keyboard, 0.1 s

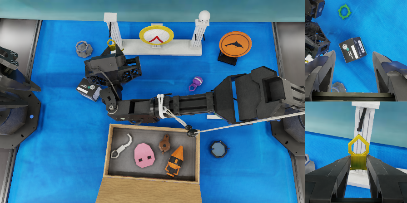R -121 567 328, -15 21 97, 99 -5 16, 17. L -277 450 146, 57 82 -9, -70 43 -57, 44. Camera 687, -1 96 28, 100 1 0

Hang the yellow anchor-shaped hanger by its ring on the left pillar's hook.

R> x17 L> x1
